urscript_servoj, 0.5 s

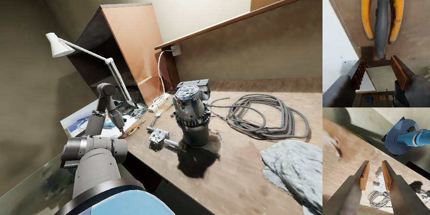R joints 72 63 -79 -47 -117 17, 369 -270 242, 0 0 -100, -73 68 0, 20. L joints -66 -29 -109 -78 142 9, 166 683 49, -17 -1 -98, 11 -99 -1, 37. Base. Head 57 42. Camera 206 37 441, 35 79 -50, 77 -55 -32
servoj([1.2633, 1.1061, -1.3874, -0.8232, -2.0452, 0.2954]) # right
rq_move(180) # right
servoj([-1.1467, -0.5079, -1.9032, -1.3604, 2.4741, 0.1635]) # left
rq_move(115) # left
set_base([0.000, 0.000, 0.0000])
set_head([0.9896, 0.7286])

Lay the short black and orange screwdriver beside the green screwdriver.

rq_move(182) # right
servoj([-1.1013, -0.5179, -1.9133, -1.3871, 2.4567, 0.1277]) # left
rq_move(114) # left
